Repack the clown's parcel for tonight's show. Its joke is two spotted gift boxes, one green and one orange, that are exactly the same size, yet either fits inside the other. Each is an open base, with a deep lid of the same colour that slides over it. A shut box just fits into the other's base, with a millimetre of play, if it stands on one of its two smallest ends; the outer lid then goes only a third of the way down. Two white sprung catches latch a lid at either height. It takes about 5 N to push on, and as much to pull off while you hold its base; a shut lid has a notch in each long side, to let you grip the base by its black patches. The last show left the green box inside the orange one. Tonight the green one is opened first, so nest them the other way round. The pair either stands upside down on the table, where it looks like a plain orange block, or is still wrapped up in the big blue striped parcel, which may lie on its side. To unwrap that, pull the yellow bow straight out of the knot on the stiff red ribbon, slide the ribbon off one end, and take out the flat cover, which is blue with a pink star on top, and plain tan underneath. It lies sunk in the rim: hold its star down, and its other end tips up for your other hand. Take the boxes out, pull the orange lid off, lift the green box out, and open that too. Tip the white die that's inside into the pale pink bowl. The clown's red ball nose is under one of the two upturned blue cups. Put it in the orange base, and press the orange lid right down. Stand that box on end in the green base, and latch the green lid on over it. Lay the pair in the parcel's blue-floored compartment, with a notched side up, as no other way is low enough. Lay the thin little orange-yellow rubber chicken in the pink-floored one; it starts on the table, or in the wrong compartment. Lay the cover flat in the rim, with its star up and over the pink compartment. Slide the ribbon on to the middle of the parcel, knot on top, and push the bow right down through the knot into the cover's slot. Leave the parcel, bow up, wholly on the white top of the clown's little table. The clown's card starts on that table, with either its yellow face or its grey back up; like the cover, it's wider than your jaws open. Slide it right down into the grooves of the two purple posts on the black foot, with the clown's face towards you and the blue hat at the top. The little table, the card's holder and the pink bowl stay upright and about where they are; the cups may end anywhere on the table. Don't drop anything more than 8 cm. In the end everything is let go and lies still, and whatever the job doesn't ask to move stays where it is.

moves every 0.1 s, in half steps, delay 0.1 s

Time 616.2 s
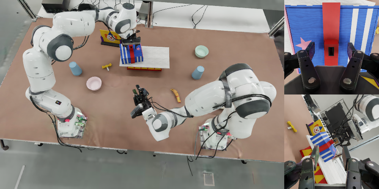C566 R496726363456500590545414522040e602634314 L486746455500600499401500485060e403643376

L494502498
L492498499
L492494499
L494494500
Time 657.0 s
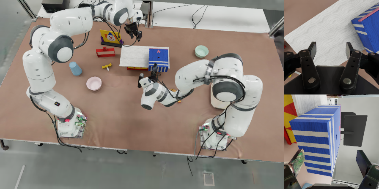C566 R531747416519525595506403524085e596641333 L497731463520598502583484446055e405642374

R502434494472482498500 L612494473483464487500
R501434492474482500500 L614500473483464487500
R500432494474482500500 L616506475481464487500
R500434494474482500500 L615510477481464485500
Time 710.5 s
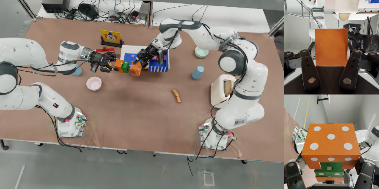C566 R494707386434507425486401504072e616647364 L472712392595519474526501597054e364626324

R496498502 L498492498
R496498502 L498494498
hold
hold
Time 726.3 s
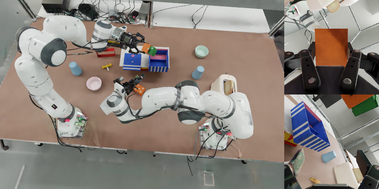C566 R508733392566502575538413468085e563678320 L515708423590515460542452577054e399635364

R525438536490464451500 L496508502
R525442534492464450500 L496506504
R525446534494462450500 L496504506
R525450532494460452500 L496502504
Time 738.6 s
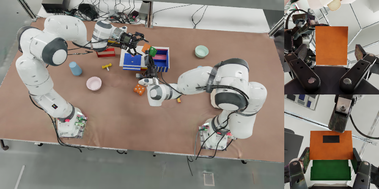C566 R517708421487467593463414464066e595639324 L515708422590514458543451576085e399635365

R496498502 L500504504
R496500502 L500504504
R496500502 L500504504
R496500502 L500504504
R496500502 L500504504
R496500502 L500504504
R496500502 L500504504
R493508486498500496490 L473500516
R490514473496500494490 L448494528
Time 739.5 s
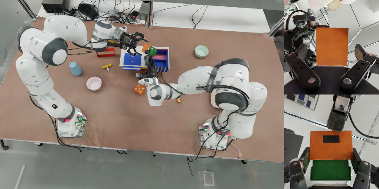C566 R517708421487466593463414464066e595639323 L514708423590514458543452576085e399635365

R487518463495500492490 L432490531
R471524462489500481490 L415482522505494508500
R461528467484502471490 L409474511505486516500
R464528475482504469490 L421472496505484518500
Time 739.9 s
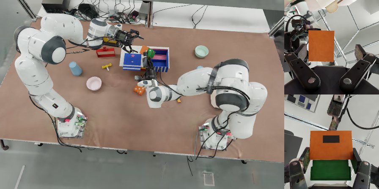C566 R513710417483469593459416464066e595639323 L506708429591515461541452577085e396634365

R454526479479504465490 L423464484506476526500
R442530480475504460490 L420462476508470531500
R432540479472502454490 L414462470509464537500
R426546476472500452490 L407458465511462539500
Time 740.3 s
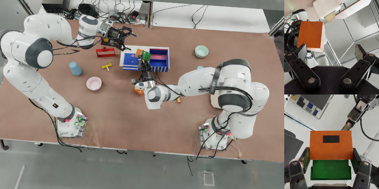C566 R505713414478481596444422472066e596638322 L494704430592527473537454581085e386629353

R448536482479502465490 L431468465508472527500
R453542484484500469490 L429470465508476525500
R455550485484500469490 L423480470506476526500
R455554487484500469490 L426486480506476526500
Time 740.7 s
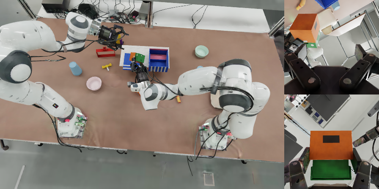C566 R496717411474494596430432477066e596637322 L483698427590541489531457585085e373625336

R451560490484498469490 L418482478506478524500
R447566490484498469490 L408482477505480520500
R443572492483498467490 L400482477504480520500
R454564497486500475490 L420486482503484516500
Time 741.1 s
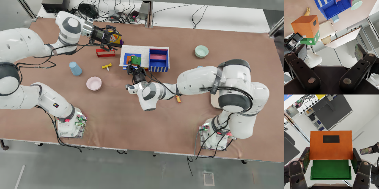C566 R491722408470505595421442478066e596638322 L471697424586551498526459588085e366626323

R452566498486498475490 L420488480505490510500
R452572498486496473490 L418494480505494508500
R447578494484494469490 L408498479504496506500
R456568497486498475490 L424494480
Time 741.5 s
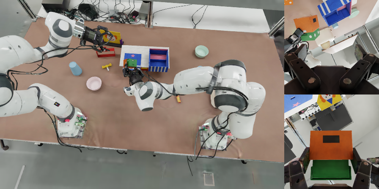C566 R485728406468514594415452478066e593640323 L459697422583555504523460589085e361629313

R454570495486496475490 L422494478502504498500
R449574494486494475490 L420496474502510494500
R445584492484492471490 L410500475503514490500
R454574495486496477490 L424498482505514490500
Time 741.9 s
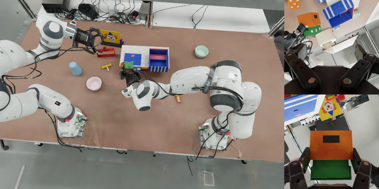C566 R479735405466523591411462476066e589643324 L448698420584554502523461589085e358631308

R450582496486494475490 L424504482505518486500
R443590492486492471490 L422508480505524482500
R441596490484490469490 L420514480504526480500
R437604491484488469490e447562538 L419522488502526478500
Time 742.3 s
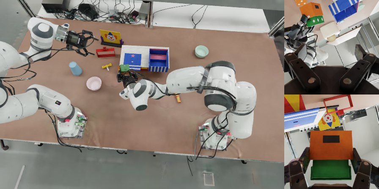C566 R473742403465532588408473473066e585646326 L437699416589546494527459587085e355632308

R437610491484486471490e445568542 L426530498500528480500
R437616493484486471490 L432536503498530480500
R439620493482486471490 L437538511499530482500
R437620491482486471490 L439538519499530484500
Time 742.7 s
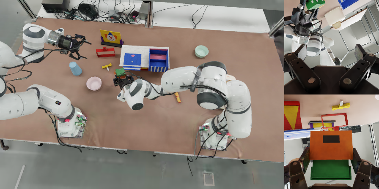C566 R466754401463542583407485466066e580653330 L426702411593532483530455584085e354630314

R435620489482484471490 L441540520499532484500
R449596492486490479490 L458534523499526492500
R456598495489492483490 L453540522499528490500
R462596495489494485490 L451540518501530490500
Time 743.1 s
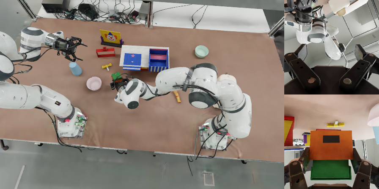C566 R459766399462551577409495459066e574661333 L419705410594520472534453582085e358627329

R465598493487494487490 L447540514501530488500
R473582494489496491490 L455538517502524494500
R480576498490500495490 L471532520502518500500
R488570499492502497490 L483524519502512504500
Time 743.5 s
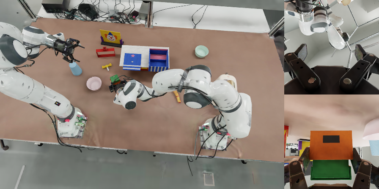C566 R455774399462554575411500455066e571667335 L413708409592512463538451579085e364627344

R490568499492502497490 L491514517504510506500
R492564499492502497490 L491506515504508504500
R492560499492502499490 L491504513504506504500
R494554498492502499490 L491506511504506504500
